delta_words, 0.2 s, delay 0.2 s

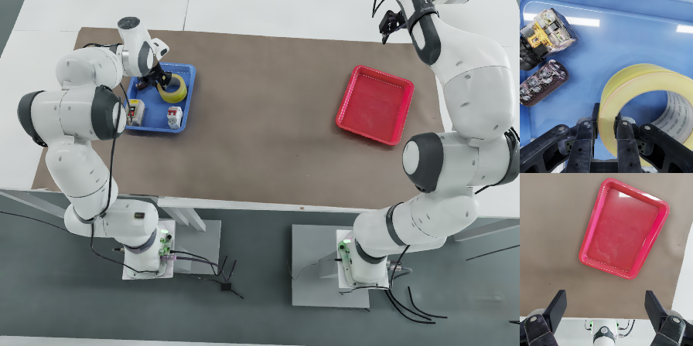R 435 756 713, 1 100 -3, 100 -1 -2, 88. L -394 1107 792, 0 100 0, 100 0 5, 19. Camera 1142, 1 94 35, 100 -2 0

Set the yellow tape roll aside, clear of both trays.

L up 52 close 19
